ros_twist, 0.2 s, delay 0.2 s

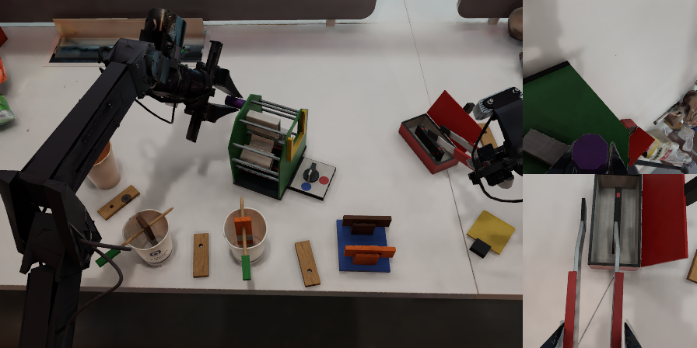R 454 -320 112, 51 27 -81, 45 -89 -1, 33. L 570 97 128, 37 -59 -72, 74 -29 61, 18. Camera 8 8 711, 57 5 -82, 4 -100 -4

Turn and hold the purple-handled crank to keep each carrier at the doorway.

right_twist: {linear: {x: 0.001, y: 0.084, z: -0.063}, angular: {x: 0.21, y: -0.25, z: 0.35}}
right_gripper: {position: 0.030}
left_twist: {linear: {x: 0.000, y: 0.000, z: 0.000}, angular: {x: 0.00, y: 0.00, z: 0.00}}
left_gripper: {position: 0.006}
